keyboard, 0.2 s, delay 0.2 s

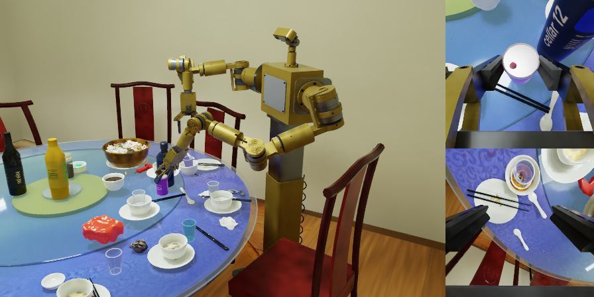R -183 666 2059, 0 100 0, -100 0 -10, 89. L -283 765 1685, -45 81 38, 64 0 77, 50. Camera 877, 0 34 94, 100 0 0

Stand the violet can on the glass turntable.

L> z20
